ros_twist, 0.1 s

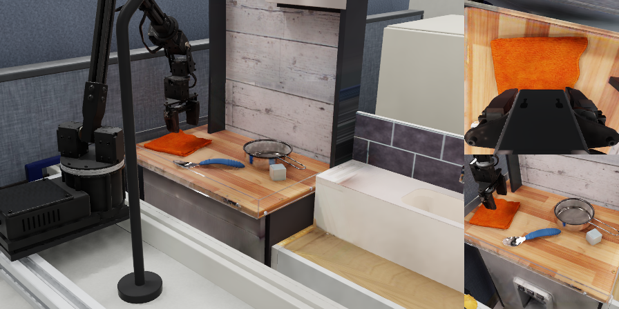R 296 168 50, 1 -1 -100, 98 21 1, 52. Camera -348 -695 394, 63 69 -36, 74 -67 0

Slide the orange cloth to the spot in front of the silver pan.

twist: {linear: {x: 0.007, y: 0.017, z: -0.012}, angular: {x: 0.00, y: 0.00, z: 0.00}}
gripper: {position: 0.052}
